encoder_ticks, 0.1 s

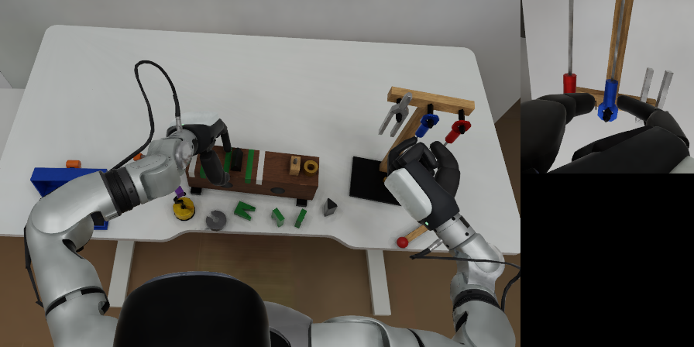R joints 10 -68 28 28 -90 46 -59, 347 -359 240, 94 -35 0, 35 93 -12, 24, tips -11 92 190, -11 131 193, -17 98 120, -37 101 116, -58 102 120. L joints -75 40 -81 1 -26 53 -14, 387 -2 119, -6 -35 -93, 99 -10 -2, 53, tips -6 69 202, -4 138 207, 5 92 125, 26 97 121, 46 100 126. Camera -22 -13 868, 45 -7 -89, -5 -100 5
2163,1273,2367,2369,1026,2576,1372,24,-11,92,190,-11,131,193,-17,98,120,-37,101,116,-58,102,120,1189,2499,1127,2060,1755,2653,1891,53,-6,69,202,-4,138,207,5,92,125,26,97,121,46,100,126

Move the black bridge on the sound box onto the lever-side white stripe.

2163,1273,2367,2369,1026,2576,1372,26,-11,93,190,-11,131,193,-17,98,120,-37,101,116,-58,102,120,1169,2472,1121,2118,1769,2618,1867,61,-6,70,202,-4,138,207,5,92,125,26,97,121,46,101,126
